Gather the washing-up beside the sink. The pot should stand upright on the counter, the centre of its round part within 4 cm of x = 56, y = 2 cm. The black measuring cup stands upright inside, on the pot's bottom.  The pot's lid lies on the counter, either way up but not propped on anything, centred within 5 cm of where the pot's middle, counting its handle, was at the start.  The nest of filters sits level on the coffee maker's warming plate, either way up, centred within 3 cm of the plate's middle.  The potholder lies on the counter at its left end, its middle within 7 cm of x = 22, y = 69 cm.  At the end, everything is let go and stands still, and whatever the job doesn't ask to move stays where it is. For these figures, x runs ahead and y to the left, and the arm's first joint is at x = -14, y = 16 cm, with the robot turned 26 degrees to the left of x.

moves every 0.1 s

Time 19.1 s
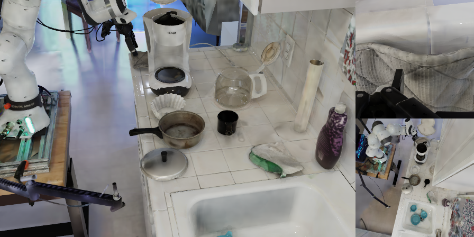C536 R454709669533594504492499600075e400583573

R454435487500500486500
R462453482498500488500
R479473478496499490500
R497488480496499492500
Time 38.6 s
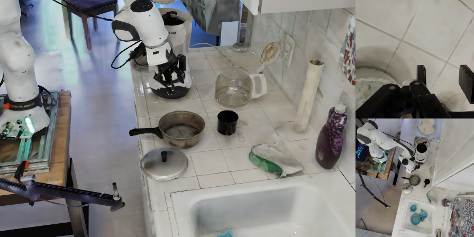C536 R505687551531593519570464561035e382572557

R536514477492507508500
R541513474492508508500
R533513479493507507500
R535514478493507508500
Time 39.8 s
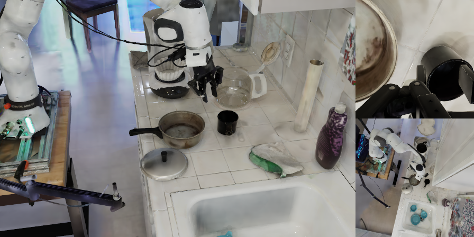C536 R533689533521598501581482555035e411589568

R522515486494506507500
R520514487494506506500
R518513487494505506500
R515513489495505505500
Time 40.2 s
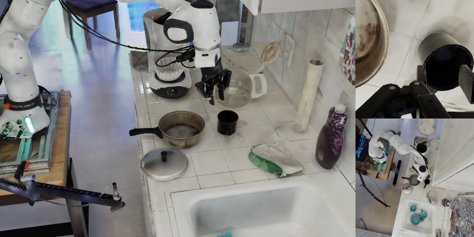C536 R538690530518598497583486554035e416595569

R510512492496504505500
R508512493496504505500
R507511494496504504500
R508511493496504504500
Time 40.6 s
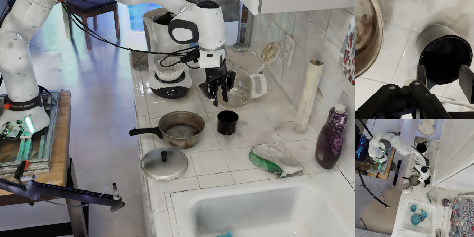C536 R541690528517598495584488553035e419598568

R508512493496504504500
R506512493497504505500
R504512495497504504500
R502512496497504504500
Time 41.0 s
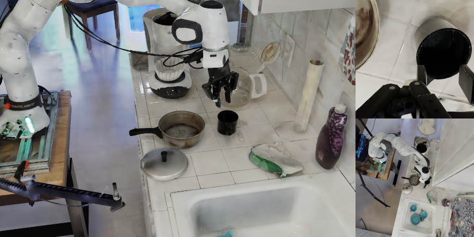C536 R543691527516599494584489553035e421600568

R500511498497503504500
R499511499498503504500
R498511499498503504500
R499510498498503503500
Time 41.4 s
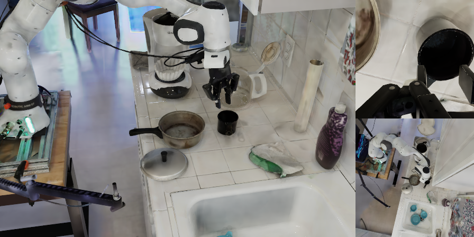C536 R543692527514599493585492551035e422601568

R500507498
R500504499
hold
R499498501
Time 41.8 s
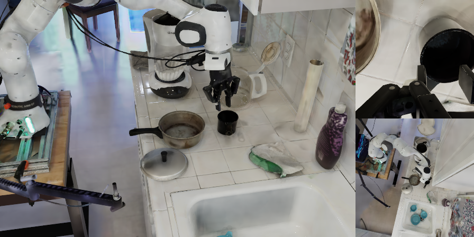C536 R543694526512599491586494550035e423603568

R499498501
R499498501
R498499501
R498499501
R498499501
R498499501
R498499501
R498499501
R496506499
R494513498
R492526496
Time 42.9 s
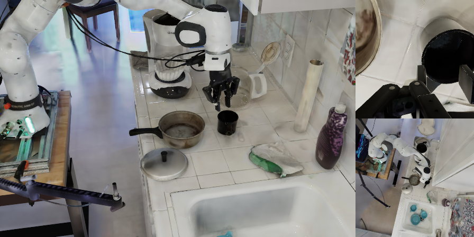C536 R543695526511599491587495550035e423603568

R492537494
R496542494
R501543493
R505536494500498497500
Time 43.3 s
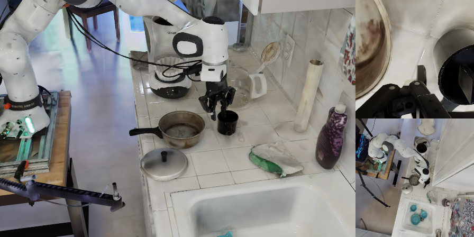C536 R540705525510599491587496549035e424604568

R508529495500498497500
R508519496501498497500
R508511497501498497500
R508506498501498496465
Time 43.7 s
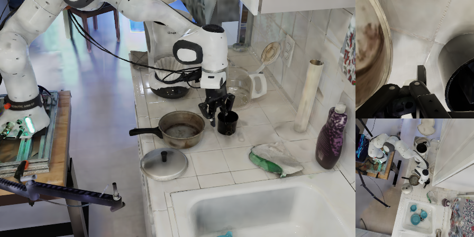C536 R540710525509599491587496549033e426607568

R508504498501498496465
R508504498501498497469
R507505498501498497478
R505505498500498498488
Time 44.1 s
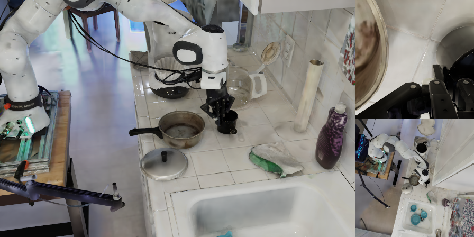C536 R541710524512599492587494550005e426607568

R504505498
R502505499
R501505499
R500505499
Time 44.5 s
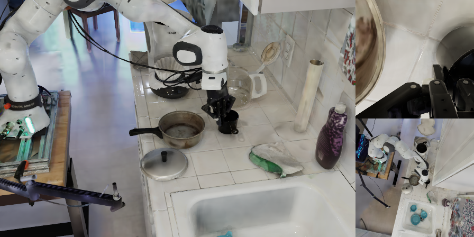C536 R542710524513599492586493551005e426607567

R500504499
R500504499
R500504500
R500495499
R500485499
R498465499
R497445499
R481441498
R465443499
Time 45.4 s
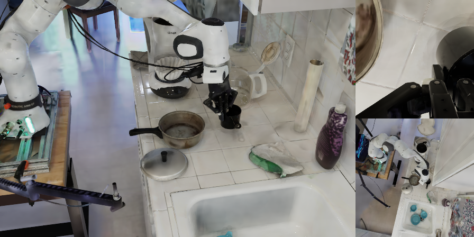C536 R543701523515598491586492551005e424604567

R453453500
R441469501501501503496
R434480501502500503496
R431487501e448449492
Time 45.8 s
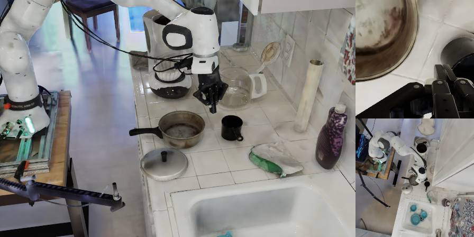C536 R532694520513599490586493550000e417595568

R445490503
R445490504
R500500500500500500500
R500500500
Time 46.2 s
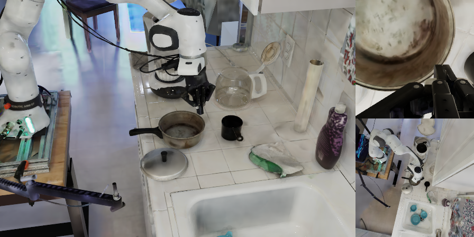C536 R523695519513599491586494550000e410588567

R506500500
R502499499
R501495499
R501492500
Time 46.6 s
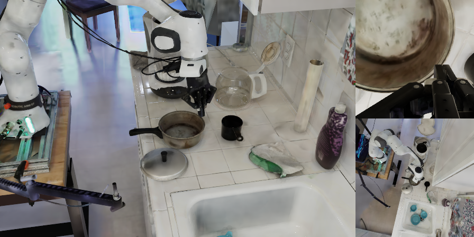C536 R524696519512599489586495551000e412590567

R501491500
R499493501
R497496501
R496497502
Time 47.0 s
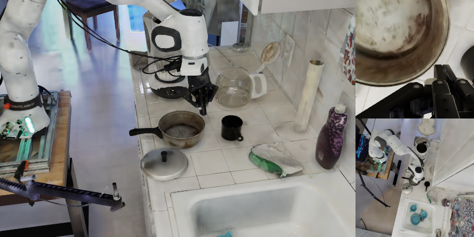C536 R525695519514598489586494551000e412590567

R495498502
R495499502
R496499502
R497500501
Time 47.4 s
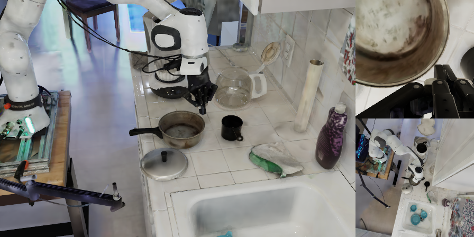C536 R525694519513599490586494551000e411589567

R497501501
R498501500
R498501500
hold
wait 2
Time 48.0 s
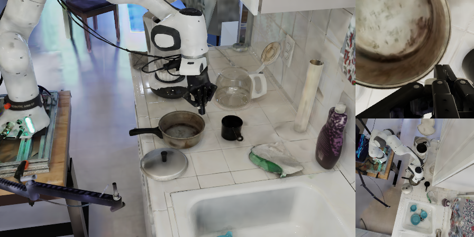C536 R524695519512599490586494550000e411589567

hold
hold
hold
hold
hold
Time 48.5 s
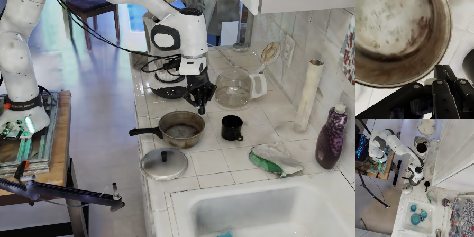C536 R524694519512599490586494550000e411589566

R510500500500498500514
R519499499501496500506
R533497497501493500515
R543497494501491500507
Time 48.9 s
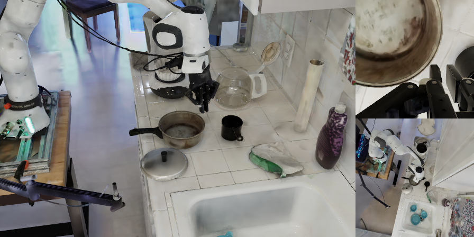C536 R527693520513599491585493552013e412590566

R546500491500490501510
R545504491500490501510
R540508493501491501509
R536509495501492501509
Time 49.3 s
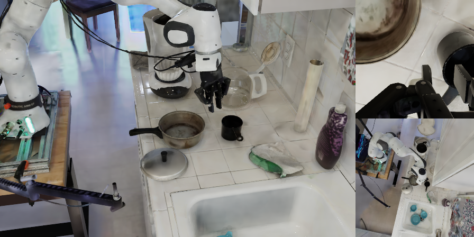C536 R536690519514599492581493558027e418595564

R531509496501493501500
R527508497501494501500
R521509498502495500500
R520509499502495500500
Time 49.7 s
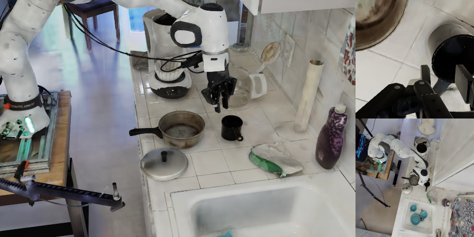C536 R541690518514599492580494560028e421599562

R518509499502495501500
R519509499502495501500
R520509499502494501500
R518510499502495500500
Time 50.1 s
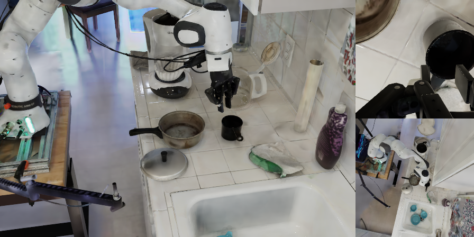C536 R544690518514599492579494561028e423601561

R514511499502495500500
R511511499502496501500
R510511500502496501500
R509510500502497501500
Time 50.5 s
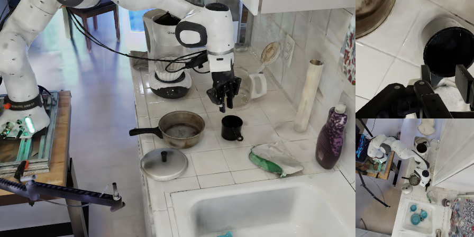C536 R545690518514599493578494562028e424602561

R509510500502497500500
R508510499
R507507499
R504503500
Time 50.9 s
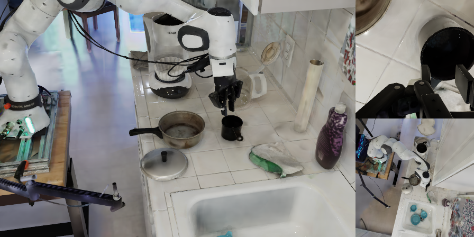C536 R547693517514599495577493564028e426605560

R502499501
R500496501
R499496501
R498497500
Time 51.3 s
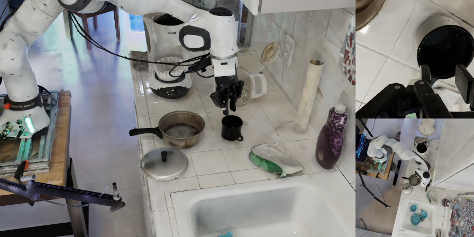C536 R548693518514599495576493564028e426606560

R497499500
R497499500
R497499500
R497499501
R497499501
R497499501
R495506499
R493513498
R491527495
R492537494
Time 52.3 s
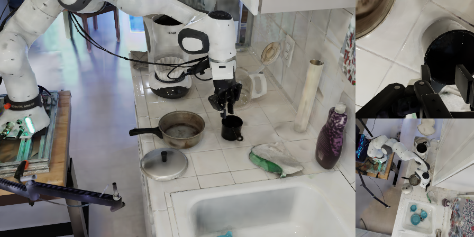C536 R546695517513599495577493564028e426606560

R497540494
R502541495
R506535496
R509529496498499498500
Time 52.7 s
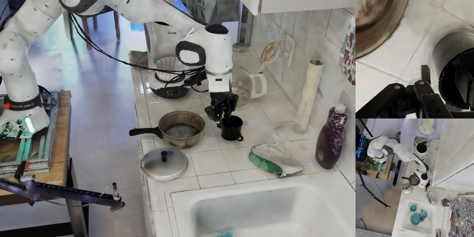C536 R543706516512599496577493563028e427608560

R509519496498499498500
R509511496498499498500
R510506496498499497472
R510504496499499497472
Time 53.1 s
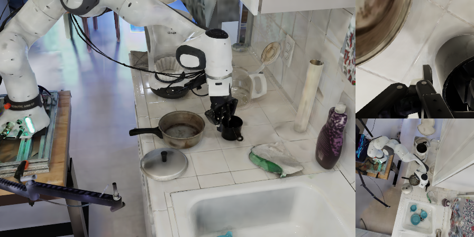C536 R543709516511599495577494563020e428609560

R510504496499499497476
R509504497499499497486
R508504497499499498495
R506504498
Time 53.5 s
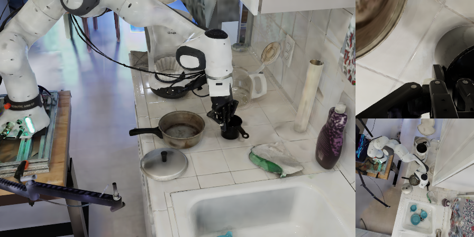C536 R545709515514599495577493564004e428609560

R504504498
R503504499
R501504499
R500504500
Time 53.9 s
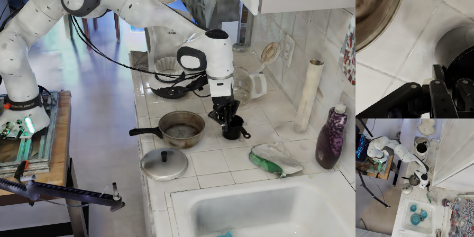C536 R546709515514599495576492564004e429610560

R499504500
R499504500
R498495500
R497486500
R495467500
R493448500
R484431500
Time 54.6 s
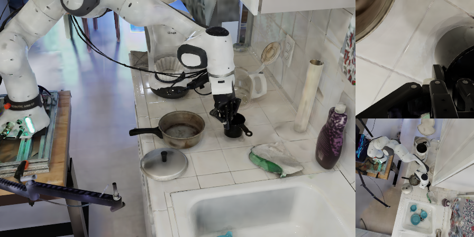C536 R547707515516599494576492564004e429610560

R474421502
R458436504
R444456507500500503496
R434477509501501504496
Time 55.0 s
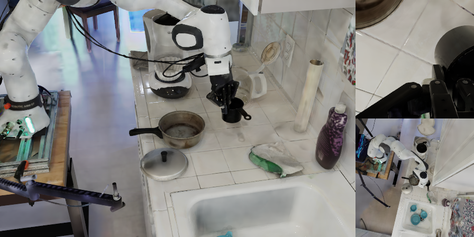C536 R542689514516598494576492565004e422600560

R429489510501501503496
R428493510
R429494510
R428493512
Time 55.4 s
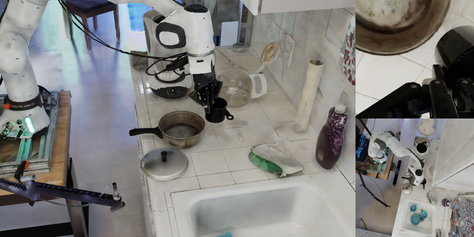C536 R528689514515599492576494564004e412590562

R431492512e440455488
R436491513e442460485
R449490512
R456490513
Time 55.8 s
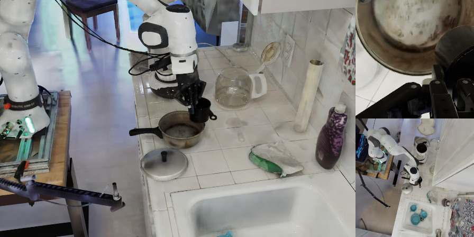C536 R515689514514599493576494565004e402582561

R462491514
R465492513
R467493512
R470493510
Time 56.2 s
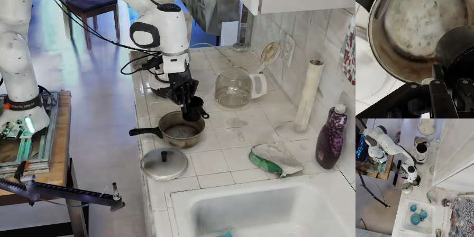C536 R509689515514599493575494565004e397579559

R475493508
R476493508
R477493507
R476493507
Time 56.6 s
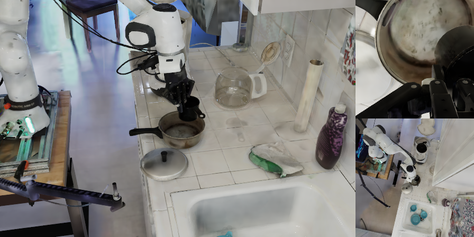C536 R506689516514599493575493565004e394577558

R476493507
R479492507
R482492508
R484492508
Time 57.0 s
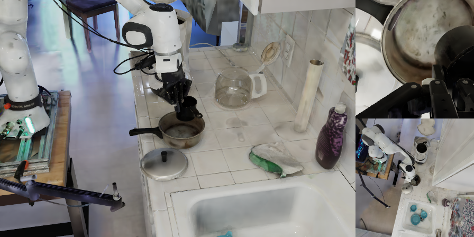C536 R504689516514599494575493565004e392576557

R485493507
R486494506
R486494506
R488493506
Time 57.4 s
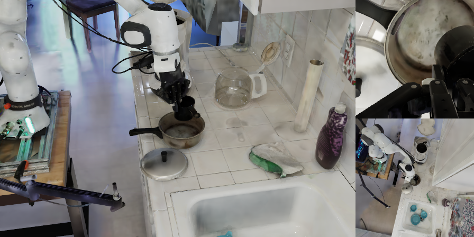C536 R502689517514599493576494564004e391575557

R492493505
R496494503
R499497501
hold
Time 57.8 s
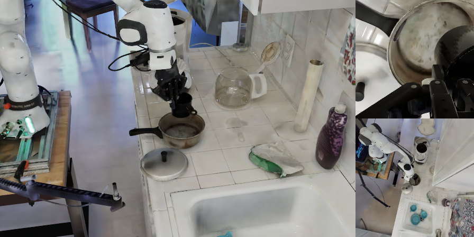C536 R500687518515599495577492564004e387574556

R502501499
R502502499
R502502498
R502502498
R502502498
R502502498
R502502498
R502501498
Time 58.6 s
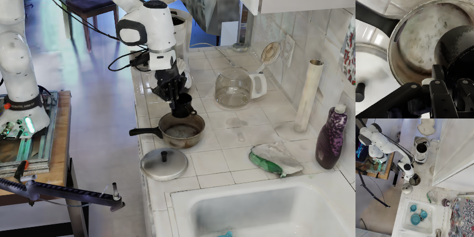C536 R500687518514599495577492564004e387574556

R503500498
R502499499
R502499499
R502499499
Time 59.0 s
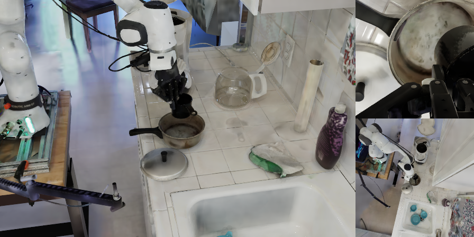C536 R500687518514599494577492564004e388574556

hold
hold
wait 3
R498508499
R497517497
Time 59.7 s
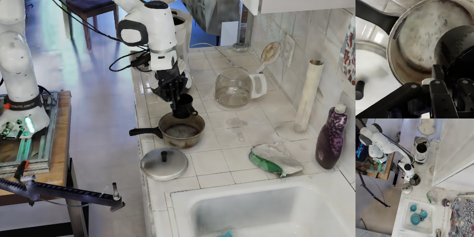C536 R501688517514599494577493564004e389575556

R497531497
R498543499
R499541500
R499542501
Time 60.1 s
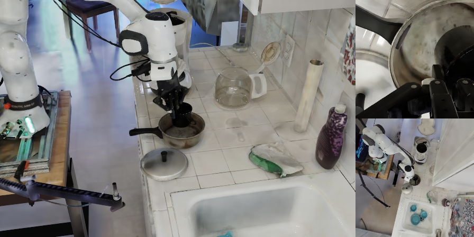C536 R500696517513599493578494562004e393576558

R500540502
R499535502501497499496
R499530501501497499496
R499519501501497499497
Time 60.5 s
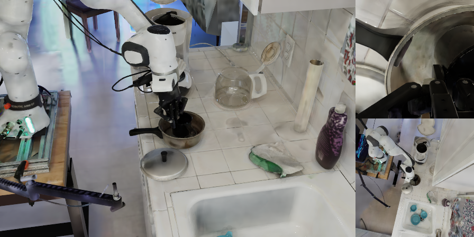C536 R500708517513599493578495563004e400580561

R499510501
R499503502502498499496
R498503502
R498503502501498499519
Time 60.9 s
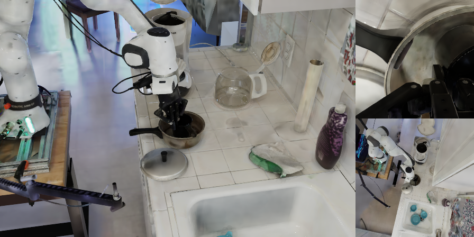C536 R500709516513599493577494563005e401581561

R498503502501498499519
R498503502501498499517
R498501501501499500508
hold
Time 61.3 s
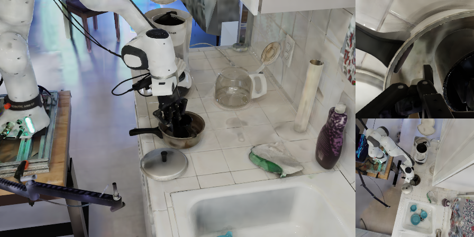C536 R500710517514599494576493564023e401581560

hold
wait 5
R500487501
R500476501
R509463503500506503500
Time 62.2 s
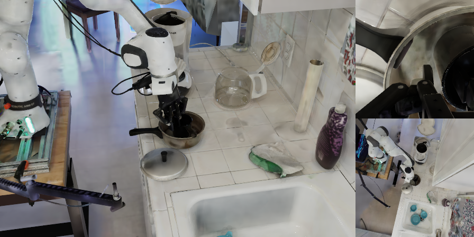C536 R501707517514599495576492564023e400580560

R516453506500511507500
R527459509500518512506
R535469510499522514506
R529484504497517512500
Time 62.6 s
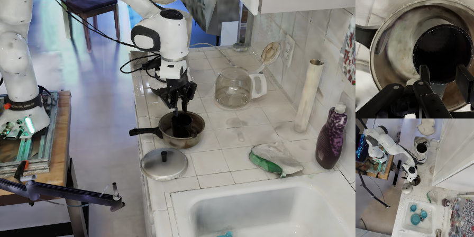C536 R507694521506600498585496553029e400580561

R530495500495517513500
R528502498495516513500
R529502498495516513500
R525503497496513509500
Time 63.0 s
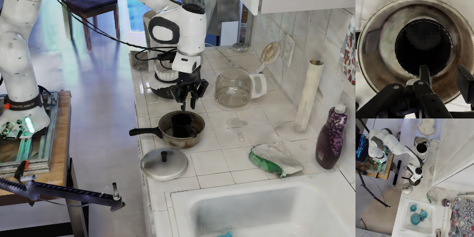C536 R513692522495600497591505542029e408586563

R523503497496512508505
R519503498497511507505
R517501499498510507500
R517501500498510506500
